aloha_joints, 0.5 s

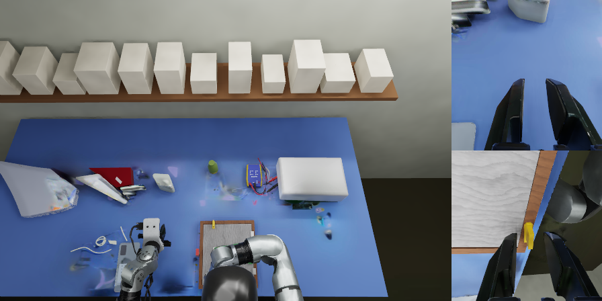R joints -95 -6 71 -9 -78 -81 21, 95 71 45, -19 17 -97, -96 -23 15, 26. L joints -5 53 28 -32 -84 67 33, 275 259 82, 76 3 -66, 3 -100 0, 20. Camera 49 15 1095, 46 2 -89, 4 -100 -1
[-0.082, 0.919, 0.491, -0.558, -1.471, 1.169, 0.574, 0.24, -1.655, -0.109, 1.233, -0.158, -1.365, -1.409, 0.375, 0.31]

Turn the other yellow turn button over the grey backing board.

[-0.082, 0.919, 0.491, -0.558, -1.471, 1.169, 0.574, 0.24, -1.639, -0.114, 1.253, -0.163, -1.399, -1.393, 0.359, 0.13]
